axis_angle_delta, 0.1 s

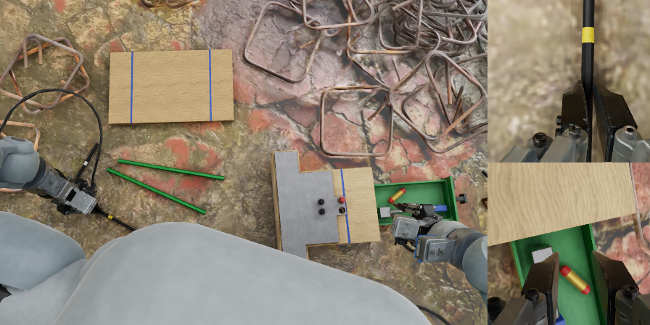R 293 -277 146, 29 35 -89, 91 19 37, 24. L 82 404 11, -14 -36 -92, -98 17 8, 8. Camera 108 20 1174, 18 6 -98, 31 -95 0

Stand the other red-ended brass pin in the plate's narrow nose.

right position: 1.0 -0.3 -0.8; rotation: -0.79 -0.14 0.60 18.4; gripper: 2.5
left gripper: 0.0
